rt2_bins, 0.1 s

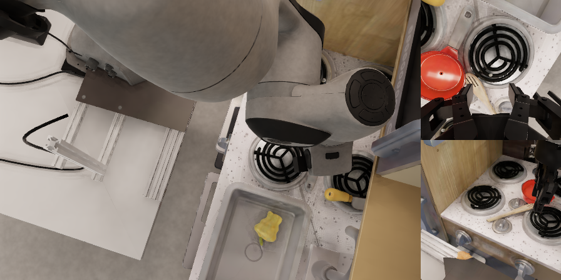R 361 -78 142, -11 7 -99, -91 -41 7, 51. Camera 261 -302 909, -7 21 -98, 95 31 0

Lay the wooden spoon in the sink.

0 127 139 126 131 125 147 166
